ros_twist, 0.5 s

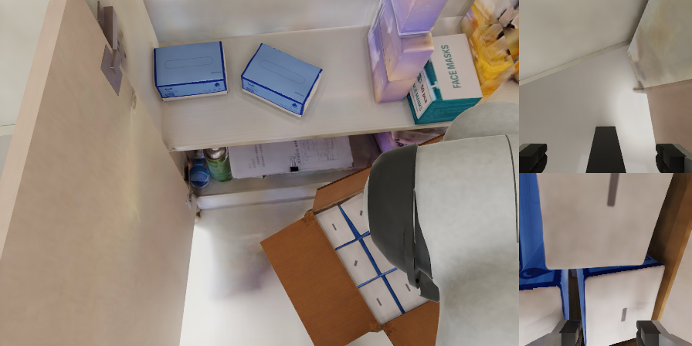R 356 -531 322, -22 -51 -83, 66 -70 25, 40. L 324 387 748, -1 0 -100, -1 -100 0, 78. Camera 187 -116 1190, 27 7 -96, 24 -97 0

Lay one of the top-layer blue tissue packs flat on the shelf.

right_twist: {linear: {x: 0.001, y: 0.000, z: 0.002}, angular: {x: 0.02, y: 0.01, z: 0.00}}
right_gripper: {position: 0.042}
left_twist: {linear: {x: 0.000, y: 0.000, z: 0.000}, angular: {x: 0.00, y: 0.00, z: 0.00}}
left_gripper: {position: 0.078}
